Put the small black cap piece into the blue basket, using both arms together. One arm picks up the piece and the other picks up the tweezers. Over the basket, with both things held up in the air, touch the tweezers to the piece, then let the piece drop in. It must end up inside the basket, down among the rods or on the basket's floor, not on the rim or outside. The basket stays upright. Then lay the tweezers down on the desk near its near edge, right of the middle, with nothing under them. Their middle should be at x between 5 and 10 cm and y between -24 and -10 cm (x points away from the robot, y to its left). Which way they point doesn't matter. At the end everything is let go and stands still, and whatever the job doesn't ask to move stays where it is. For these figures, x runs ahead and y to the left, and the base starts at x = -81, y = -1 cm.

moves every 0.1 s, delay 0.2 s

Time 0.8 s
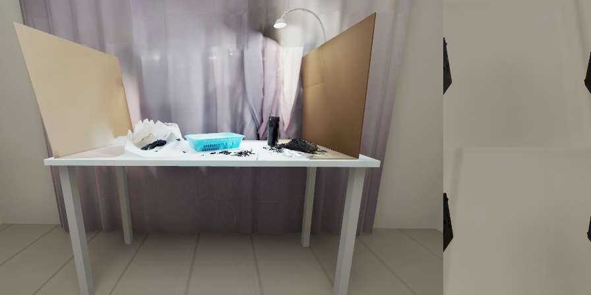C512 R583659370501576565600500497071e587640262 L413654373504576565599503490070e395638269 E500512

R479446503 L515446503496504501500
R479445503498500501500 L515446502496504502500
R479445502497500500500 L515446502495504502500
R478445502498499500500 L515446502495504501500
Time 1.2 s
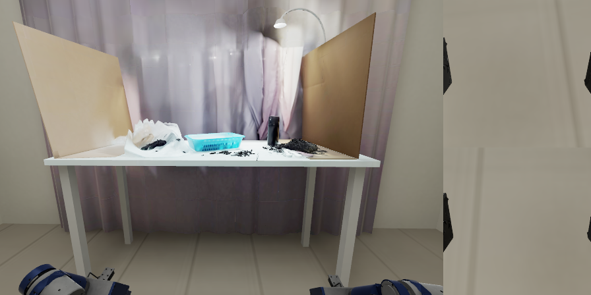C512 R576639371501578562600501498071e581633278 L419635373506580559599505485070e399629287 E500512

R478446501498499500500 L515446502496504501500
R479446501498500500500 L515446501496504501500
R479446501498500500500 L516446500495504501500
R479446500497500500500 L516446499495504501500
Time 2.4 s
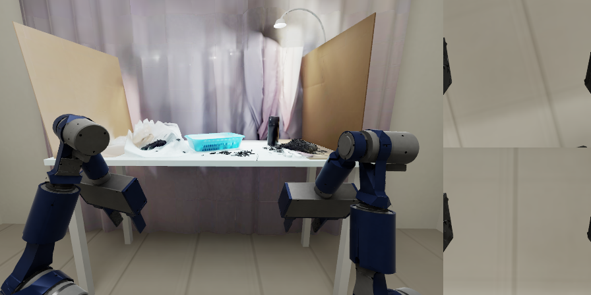C512 R552579370500585553600500498071e562581313 L436577371508592539595505469070e418573320 E500512

R489472498499500500500 L508472498498502500500
R489472498 L508473497500502500500
R494481499 L505481499498501500500
R494482498499500500500 L504480500497501501500e509477498
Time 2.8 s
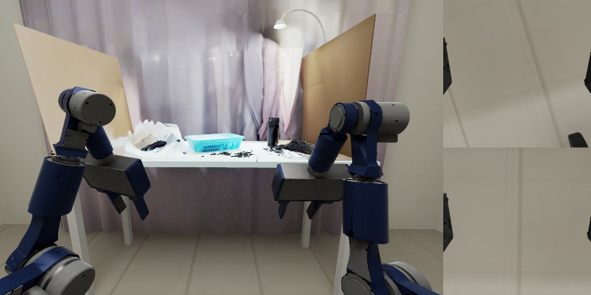C511 R549569370500586550600501499071e561569314 L441567370508593536594505466070e425562321 E500512

R491476498e488472495 L506476498499502501500e511475498
R494481499e490479495 L505481499497502500500
R493481498499500500500 L505480499496501500500
R491475498 L507476497499501500500
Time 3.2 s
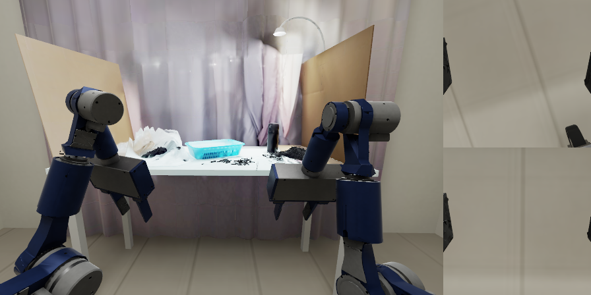C510 R546563371500587549600501498071e557561314 L442561371508594533593505464070e428554322 E500512

R493482499 L504481499499502501500
R494482498499499500500 L504480499497502501500
R491476498 L506476497499502500500
R494481499 L505481499498501500500
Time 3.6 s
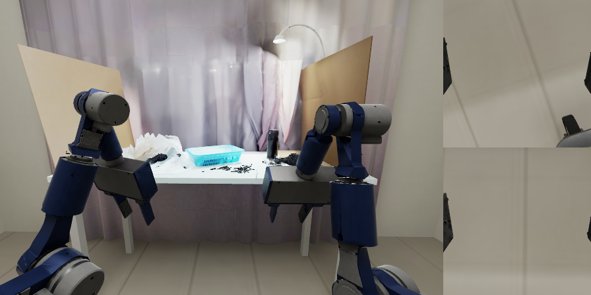C511 R545571368500588547600500500071e557569311 L445570367508595531593504463070e431561318 E500512

R494482498499500500500 L505480500497501501500
R491476497 L506476497499502500500
R493481498 L504481499497502500500
R493481499499500500500e491478495 L505480499496501501500
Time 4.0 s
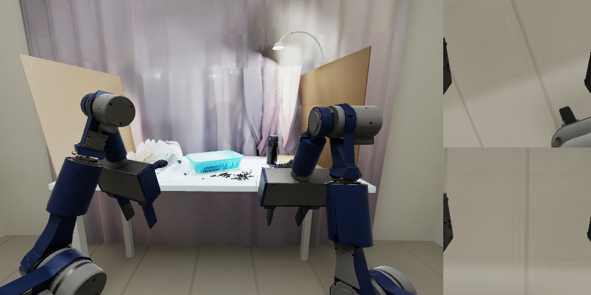C511 R539568371500589546600501498071e552565313 L446567371508596528591504460070e429557323 E500512

R491476498498500500500e489470495 L507476497499502500500
R493482498 L505481499498502500500
R494481498 L504480499497501501500
R491475497499500500500 L506477497499502501500
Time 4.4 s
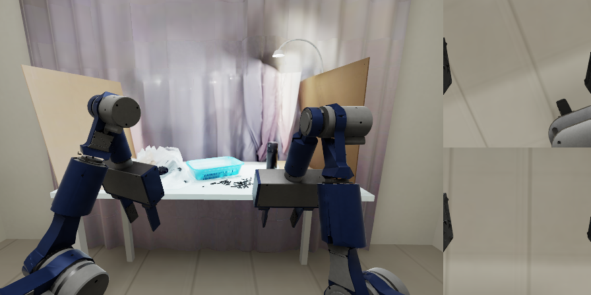C511 R542573366500590544600500499071e556568308 L454572365507597524591503459070e437560318 E500512

R494482498 L505481499498502500500
R494482498499499499500 L505480499497501500500
R491476497 L506477496499501500500
R493481498 L504481498498501501500
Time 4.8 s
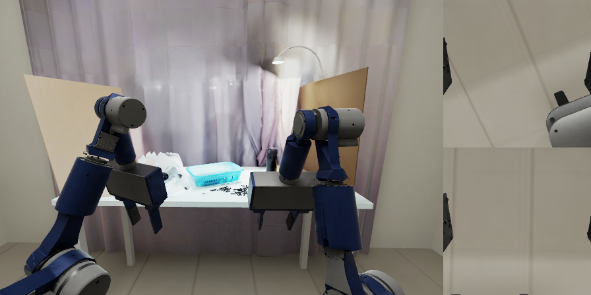C512 R532581369500590543600500499071e546574310 L447580367507597522590503458070e430566320 E500512

R494482498499500500500 L505480499497502501500
R491476497 L507476497
R493481498 L505482498498501500500
R494481498499500500500 L504480499497502500500
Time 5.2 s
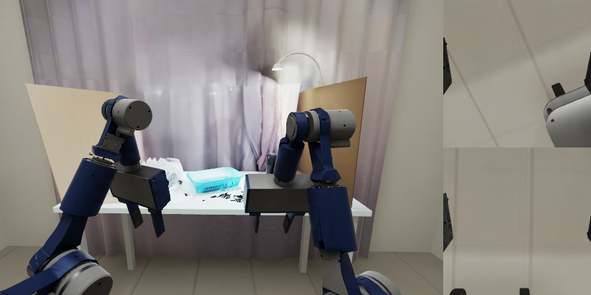C511 R530575365501591542600500499071e546569306 L452575364507598520589503455070e433561317 E500512

R492476497 L506476496
R494482498 L504481498497501501500
R494482498499500500500 L505480499497502501500
R491475497498500500500 L507476497
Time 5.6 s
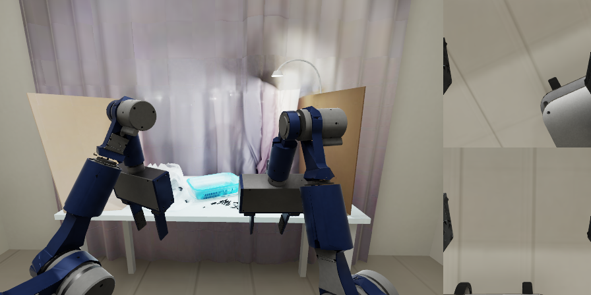C511 R529576364501591541600500499071e546567305 L455576362506599515589502454070e436560317 E500512

R493481498 L504482498498501500500
R494482497 L504481498497502501500
R492476496499500500500 L506477496499502500500
R494482498e493478495 L505481498498501500500
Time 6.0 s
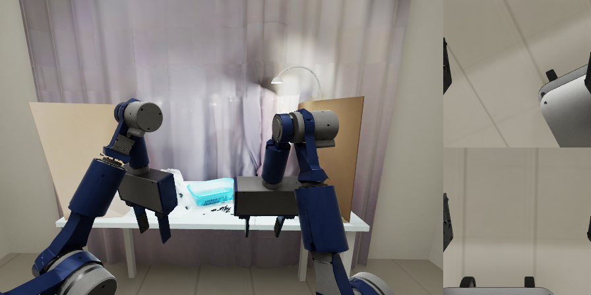C511 R523573361500592539600500500071e542563302 L455573358506599513588501453070e436555313 E500512

R493481498499499500500e493478495 L505480498497502501500
R490476496 L506476496
R493481497 L505482498498501500500
R498493499 L502492501
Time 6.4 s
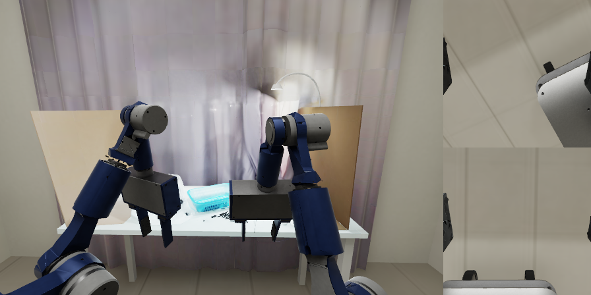C511 R521579363500593538600500501071e541570304 L459580361505599510587501450070e438562317 E500512

L500497501
hold
hold
hold
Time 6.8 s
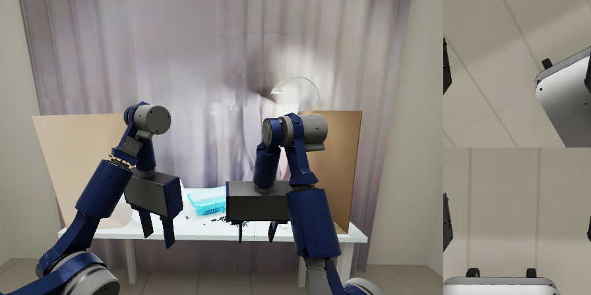C511 R525584362500593537600500500071e544572302 L463584360505599509586500450070e442564316 E500517

E500642
E500642
E500600
E500531
hold
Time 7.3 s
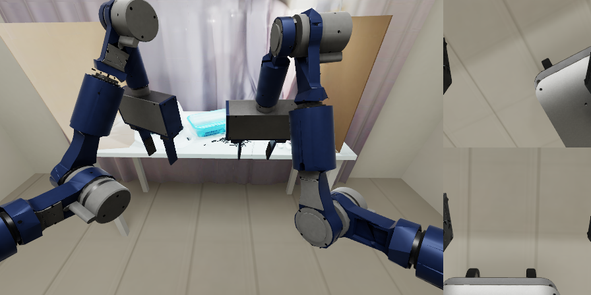C534 R519577352500593537600500501071e539565293 L457576350505599509587500450070e436557306 E500535

hold
B505499500
B510498500
B514497500
B518497500
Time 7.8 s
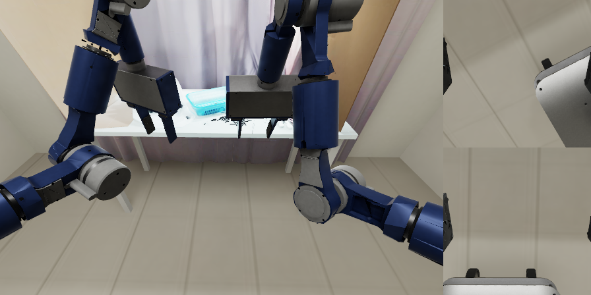C540 R519581354500593537600500501071e539569295 L457581352505599509587500450070e436561309 E500540

B518497500
B519497500
B519496500
B519496500
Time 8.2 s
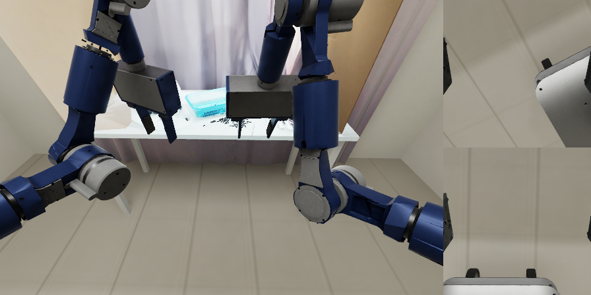C540 R521577358500593537600500500071e541565299 L459576357505599509586500450070e438557313 E500540

B519496500
B519496500
B518496500
B518496500
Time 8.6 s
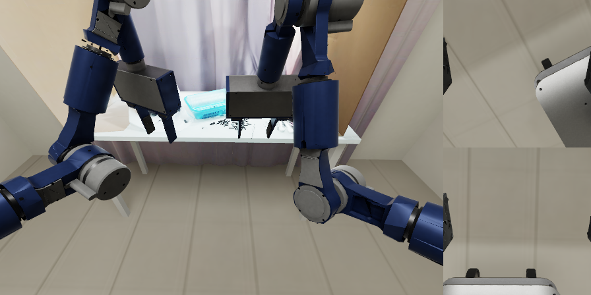C539 R526577357501593537600500500071e545565298 L464576356505599509586500449070e443557312 E500540

B518497500
B519497500
B519497500
B519496500
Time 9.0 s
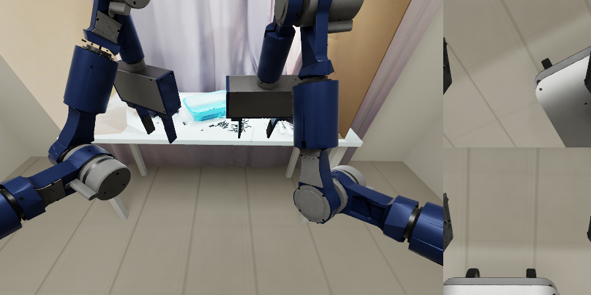C540 R520578359500593537600500501071e541566300 L459577357505599509587500450070e438558313 E500540

B519496500
B519496500
B519496500
B519496500
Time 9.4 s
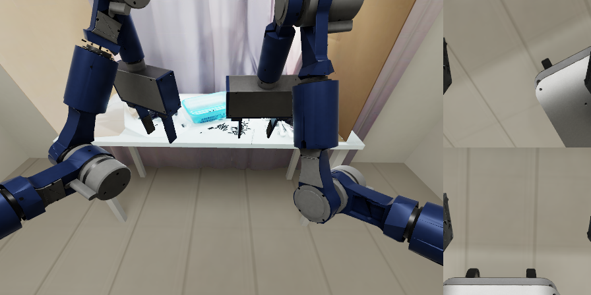C540 R527579356500593537600500501071e547568297 L465579355505599509587500450070e444560311 E500540

B518496500
B518497500
B518497500
B519497500
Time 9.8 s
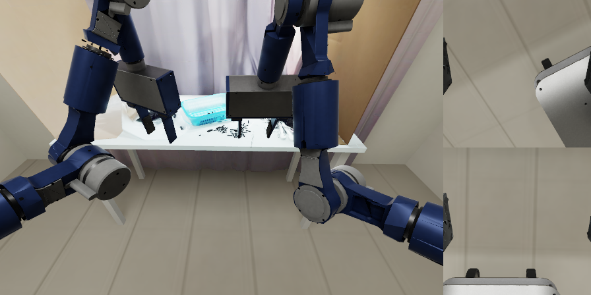C539 R522575358500593537600500501071e542564299 L460575356505599509587500450070e439556313 E500540

B519496500
B519496500
B519496500
B519496500
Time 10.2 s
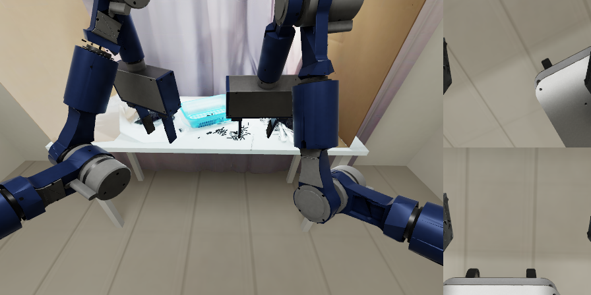C540 R523576357500593537600500501071e543565297 L461576354505599509587500451070e441557310 E500540

B518497500
B518497500
B518497500
B519496500
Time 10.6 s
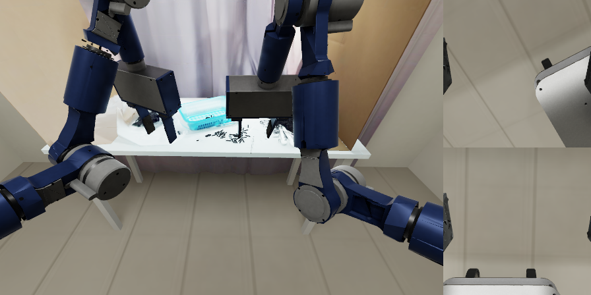C540 R526577358502593537600500497071e544566298 L465577358506599509585500447070e442558315 E500540

B519496500
B519496500
B519496500
B519496500
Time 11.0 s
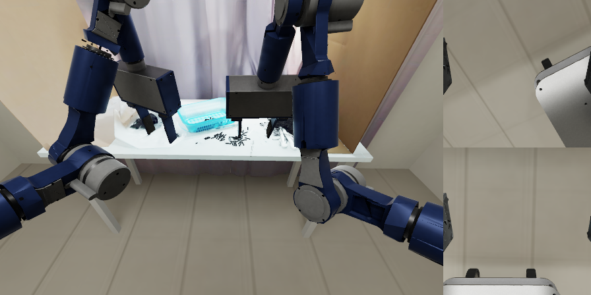C539 R523575360500593537600500501071e543564301 L461575357505599509587500451070e440556313 E500540

B519496500
B519496500
B518497500
B518497500
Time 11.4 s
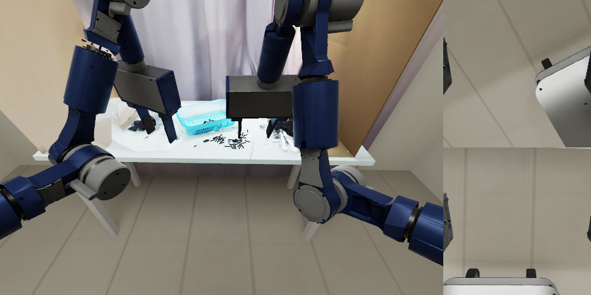C539 R521575359500593537600500500071e541564299 L460575357505599509586500450070e438555313 E500540

B518497500
B519496500
B519496500
B519496500
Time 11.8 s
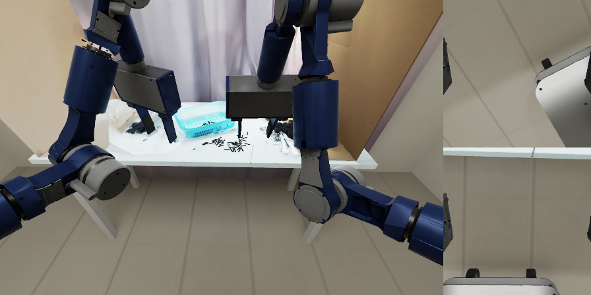C540 R521577358500593537600500500071e541566299 L459577357505599509586500450070e438557313 E500540

B519496500
B519496500
B518496500
B518497500
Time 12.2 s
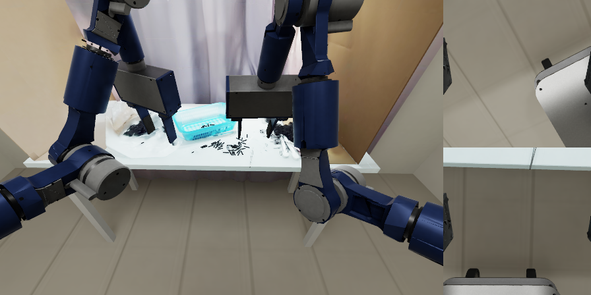C540 R521577361500593537600500500071e541565301 L459576359505599509586500450070e438557315 E500540

B518497500
B519497500
B519496500
B519496500
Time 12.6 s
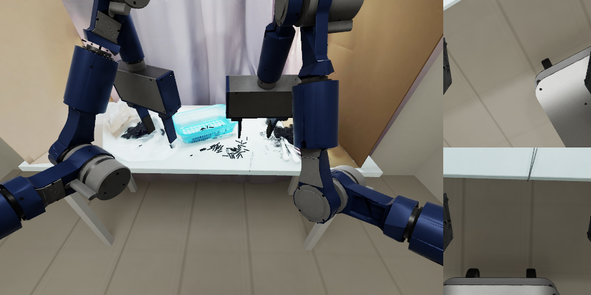C539 R520578357501593537600500500071e539566297 L458578356505599509586500449070e437558312 E500540

B519496500
B519496500
B519496500
B519497500
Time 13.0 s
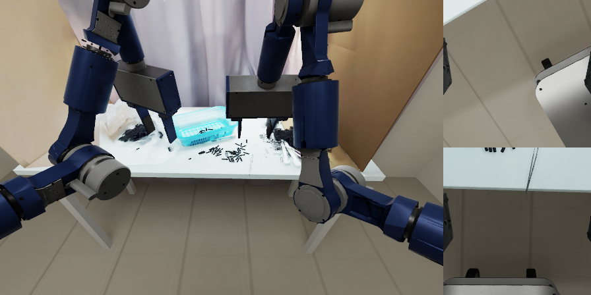C540 R517574360500593537600500501071e537563300 L455574357505599509587500450070e434554314 E500540

B518497500
B518497500
B518496500
B519496500
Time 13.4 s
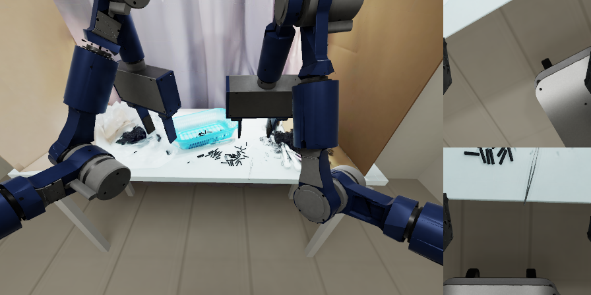C540 R521576359500593537600500501071e541565300 L459576357505599509587500450070e438556314 E500540

B519496500
B519496500
B519496500
B518496500
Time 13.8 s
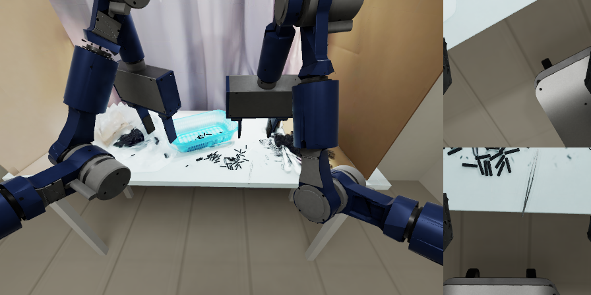C540 R525577355500593537600500500071e544566296 L463577354505599509586500449070e441557310 E500540

B518497500
B518497500
B519497500
B519496500
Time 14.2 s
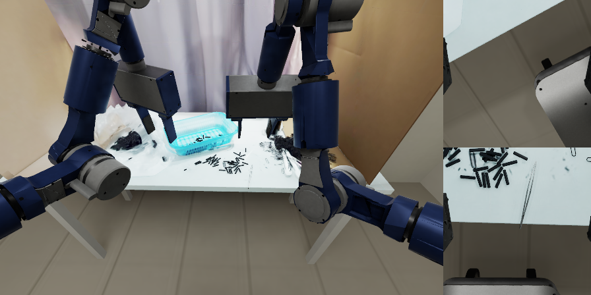C540 R522579357501593537600500499071e541567298 L460578356505599509586500449070e439559313 E500540

B519496500
B519496500
B519496500
B519496500
